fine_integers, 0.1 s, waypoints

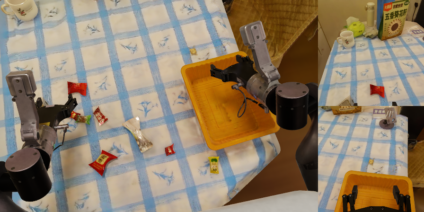R 465 -232 164, 79 10 -60, 13 -99 0, 71. L 474 227 175, 82 -11 -56, -13 -99 0, 71. Camera 119 53 861, 37 -10 -92, -27 -96 0
46453,-23236,16427,-27510,-1724,-13774,7060,47402,22685,17498,27124,-1800,14406,7060

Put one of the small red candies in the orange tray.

45935,-22648,16240,-27510,-1724,-13774,4367,47402,22685,17498,27124,-1800,14406,7060
